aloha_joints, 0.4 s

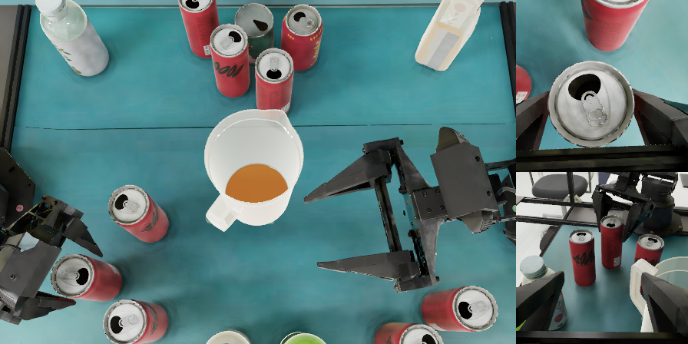R joints 11 -22 48 -1 -15 1, -73 -55 277, -17 96 -21, 99 17 1, 64. L joints -26 -38 68 0 25 0, -108 247 115, -26 -53 -81, -90 43 1, 64. Camera -165 6 807, 28 1 -96, 0 -100 -1
[-0.453, -0.668, 1.179, 0.000, 0.431, -0.001, 0.99, 0.188, -0.376, 0.843, -0.022, -0.258, 0.021, 0.99]

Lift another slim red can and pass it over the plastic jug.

[-0.457, -0.669, 1.198, -0.001, 0.419, -0.010, 0.67, 0.188, -0.376, 0.843, -0.022, -0.258, 0.021, 1.00]
